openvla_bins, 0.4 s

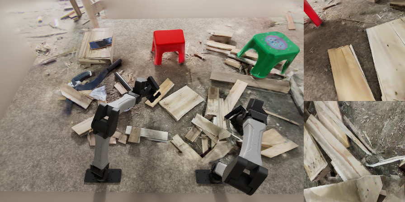R 428 135 905, 17 14 97, 58 78 -22, 73. L 15 -55 1121, 68 -22 70, 52 81 -25, 74. Camera 986, -2 -55 -83

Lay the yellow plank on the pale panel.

128 127 128 129 128 128 253 128 127 128 128 128 128 255
